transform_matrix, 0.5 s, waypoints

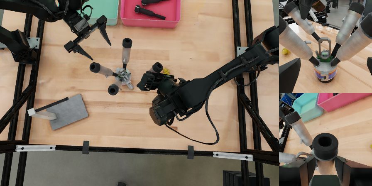R -90 -57 142, 63 51 -59, 10 -80 -59, 30. L -10 135 145, -69 -67 -26, -70 72 0, 79. Camera -309 -16 884, 20 0 -98, 4 -100 0
right matrix: 0.773 0.098 0.627 -0.090 -0.314 -0.800 0.511 -0.057 0.552 -0.592 -0.588 0.142; gripper: 0.030
left matrix: -0.191 -0.697 -0.692 -0.010 -0.181 0.718 -0.673 0.135 0.965 -0.003 -0.263 0.145; gripper: 0.079

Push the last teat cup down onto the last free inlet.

right matrix: 0.514 0.337 0.789 -0.068 -0.193 -0.851 0.489 -0.021 0.836 -0.403 -0.372 0.172; gripper: 0.000
left matrix: -0.190 -0.697 -0.691 -0.010 -0.181 0.717 -0.673 0.135 0.965 -0.002 -0.262 0.146; gripper: 0.080
